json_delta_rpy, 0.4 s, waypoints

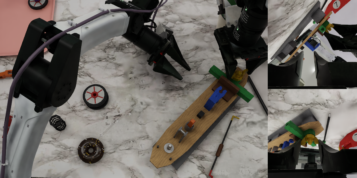R 329 -222 97, -4 1 -100, 26 -96 -2, 47. L 334 -83 84, -35 -82 -45, 45 -57 69, 26. Camera 1 -1 697, 41 6 -91, 4 -100 -5

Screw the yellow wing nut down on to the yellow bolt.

{"right": {"position": {"x": -0.4, "y": -0.7, "z": -4.1}, "rotation": {"roll": -0.1, "pitch": -0.4, "yaw": -1.1}, "grip": 0.20}, "left": {"position": {"x": -0.1, "y": 0.0, "z": 0.1}}}
